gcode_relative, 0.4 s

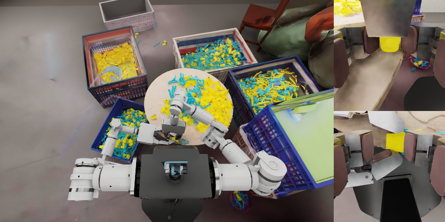R 346 -5 45, 0 1 -100, -17 -98 -1, 51. L 341 -17 19, -14 -98 -17, -99 14 0, 29. Camera -102 27 1354, 46 1 -89, 0 -100 -1

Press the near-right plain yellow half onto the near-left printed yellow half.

T1 G91 G1 X-0.3 Y-0.5 Z-2.8 A0.0 B0.0 C0.0 S50.6
T2 G91 G1 X0.0 Y0.0 Z0.0 A0.0 B0.0 C0.0 S28.2
